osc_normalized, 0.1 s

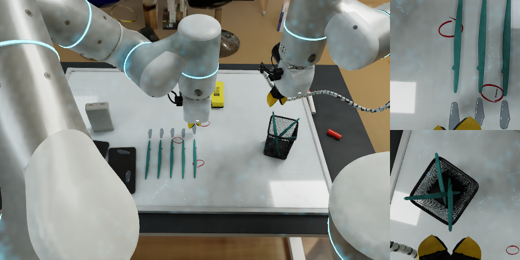R 723 -227 153, 0 0 -100, -26 97 0, 16. L 742 6 40, 1 1 -100, 3 100 1, 7. Camera 61 34 836, 64 -3 -77, -3 -100 1

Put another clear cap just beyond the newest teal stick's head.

[0.003, 0.001, -0.040, 0.000, 0.000, 0.000, 0.76, 0.000, -0.001, -0.031, 0.000, 0.000, 0.000, 1.00]
